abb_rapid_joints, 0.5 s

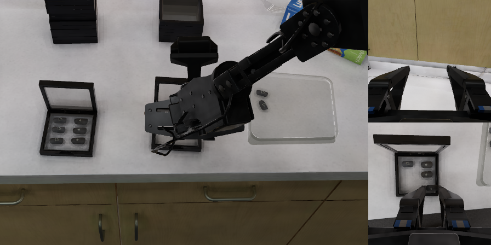R joints 29 37 27 -68 22 102, 398 -161 47, 41 -19 -89, -21 -97 11, 21. L joints 5 -57 66 1 -16 0, 292 313 488, 99 7 10, 7 -100 -2, 65. Camera 1 0 701, 53 -19 -83, -21 -97 9
T_ROB_R: MoveAbsJ [29.1,37.2,27.2,-68.4,22.3,101.9], vmax, fine, tool0;
T_ROB_R: g_MoveTo 21.1;
T_ROB_L: MoveAbsJ [4.7,-57.0,65.7,0.8,-15.8,0.3], vmax, fine, tool0;
T_ROB_L: g_MoveTo 65.2;

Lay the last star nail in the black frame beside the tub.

T_ROB_R: MoveAbsJ [29.3,39.7,26.1,-76.3,20.9,112.5], vmax, fine, tool0;
T_ROB_R: g_MoveTo 16.4;
